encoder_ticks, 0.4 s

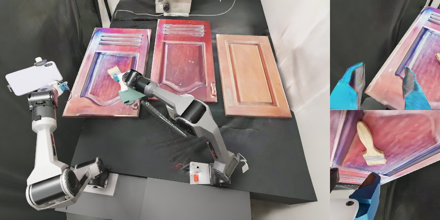R joints 56 123 -109 -26 41 -4, 464 184 133, 61 38 -69, -48 87 6, 56. L joints 24 60 -56 15 40 121, 338 444 208, 68 36 -64, 47 -88 1, 58. Camera -160 -35 883, 48 0 -88, -1 -100 -1
2690,3447,802,1757,2512,2001,56,2323,2729,1405,2217,2505,3427,58

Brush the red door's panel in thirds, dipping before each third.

2698,3493,804,1717,2468,2006,56,2323,2729,1405,2217,2505,3427,58
